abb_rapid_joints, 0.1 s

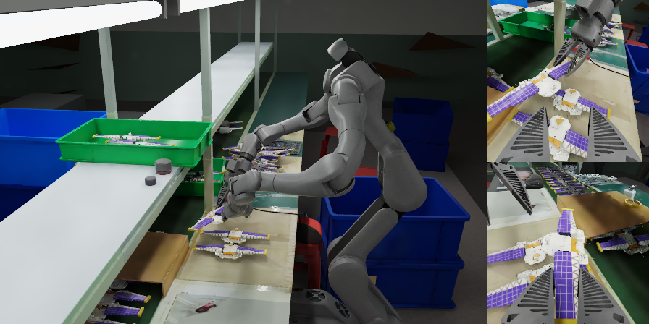R joints -41 -53 -37 -105 22 -24 36, 463 -51 119, 28 68 -68, 93 -36 2, 46. L joints 57 67 20 -116 -33 24 -42, 386 107 167, 20 -71 -67, -93 -35 9, 78. Camera 104 1778 1013, 14 -93 -34, -99 -15 0
T_ROB_R: MoveAbsJ [-41.1,-52.5,-37.0,-104.7,22.0,-24.3,36.5], vmax, fine, tool0;
T_ROB_R: g_MoveTo 45.8;
T_ROB_L: MoveAbsJ [57.1,66.9,20.4,-116.3,-33.5,24.1,-41.7], vmax, fine, tool0;
T_ROB_L: g_MoveTo 77.5;

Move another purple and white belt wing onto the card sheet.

T_ROB_R: MoveAbsJ [-38.2,-56.0,-39.1,-104.5,19.3,-19.3,44.9], vmax, fine, tool0;
T_ROB_R: g_MoveTo 0.0;
T_ROB_L: MoveAbsJ [45.3,64.8,26.2,-108.9,-28.2,20.2,-55.5], vmax, fine, tool0;
T_ROB_L: g_MoveTo 79.4;
